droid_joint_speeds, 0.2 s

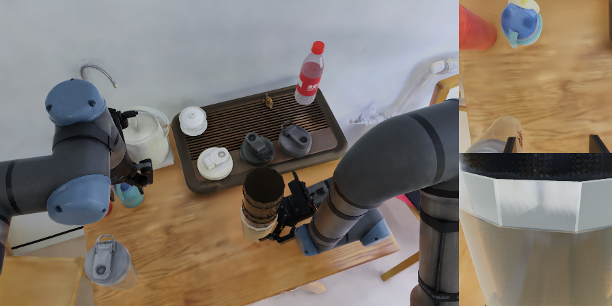R joints -90 -127 -142 0 160 -89, 366 -182 27, 1 94 -34, 100 -1 0, 78. L joints -99 -88 -99 -83 90 -5, 444 92 277, 0 0 -100, -8 -100 0, 59. Camera 70 -12 1007, 47 -16 -87, -32 -95 0

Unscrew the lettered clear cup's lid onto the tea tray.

[0.00, 0.00, 0.00, 0.00, 0.00, 0.00, 0.57, 0.35, 0.61, -0.57, -0.03, 0.00, 0.71, 0.33]
